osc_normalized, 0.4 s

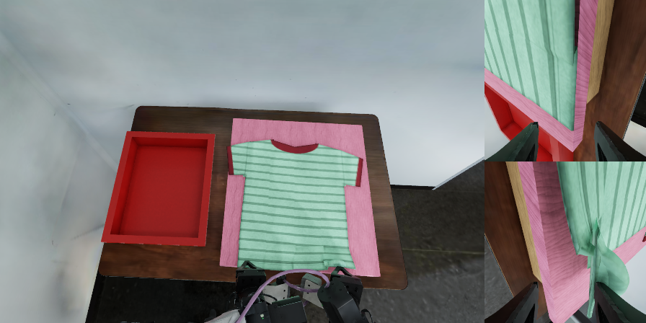R 184 -214 136, 66 -11 -74, 75 -3 67, 40. L 181 17 126, 63 14 -76, -77 -1 -64, 39. Camera 101 24 951, 43 3 -90, 7 -100 0

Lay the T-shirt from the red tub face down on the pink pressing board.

[-0.017, -0.034, 0.099, 0.011, 0.015, -0.047, 0.12, -0.032, 0.064, 0.108, -0.022, 0.017, 0.022, 0.10]
